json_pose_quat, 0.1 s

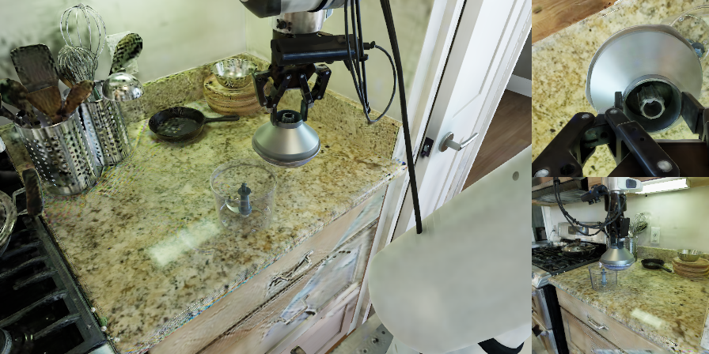R 419 -105 216, 2 2 -100, 37 93 2, 56. Camera -53 316 580, 62 -48 -63, -61 -79 0
{"arm": {"position": [0.419, -0.105, 0.216], "rotation": [0.008, 0.189, 0.982, 0.010], "gripper": 0.056}}

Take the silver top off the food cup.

{"arm": {"position": [0.421, -0.166, 0.179], "rotation": [-0.001, 0.314, 0.950, 0.000], "gripper": 0.016}}
